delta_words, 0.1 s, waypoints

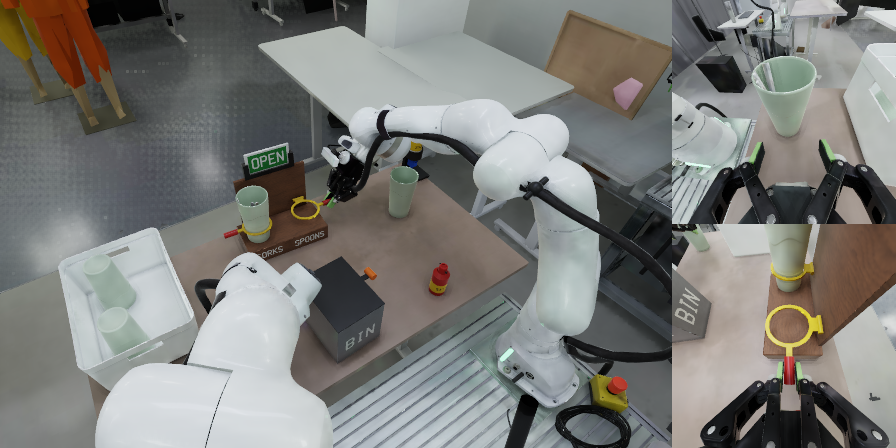R -13 886 958, -56 77 -30, -46 1 89, 17. L -277 900 367, -66 56 -50, -63 -4 78, 83. Camera 982, 1 72 70, 100 -1 0

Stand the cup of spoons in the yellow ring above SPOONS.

R right 0 tipaway 0 close 17 L left 6 down 4 near 7 tipnear 2 tipleft 1
